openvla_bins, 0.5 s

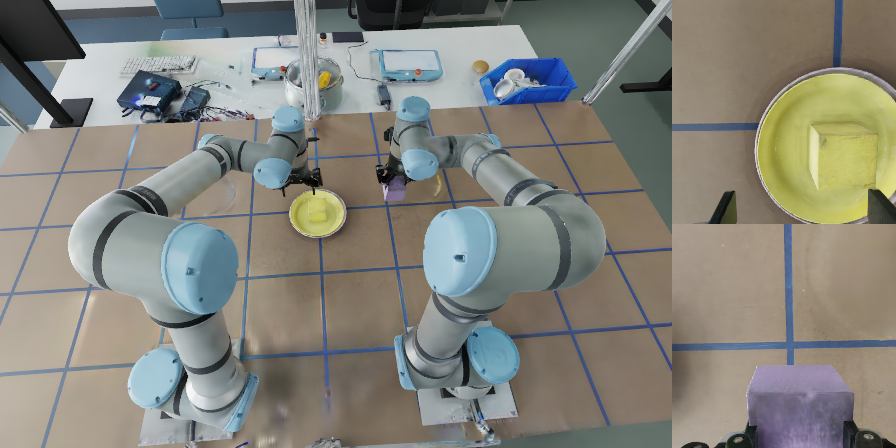R 185 -119 1086, 0 50 87, 100 -6 4, 51. L -115 -96 1088, 0 50 87, 100 -7 4, 88. Camera 1038, 0 -50 -87

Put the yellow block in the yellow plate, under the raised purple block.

30 144 121 128 128 128 32 20 128 116 128 128 128 255
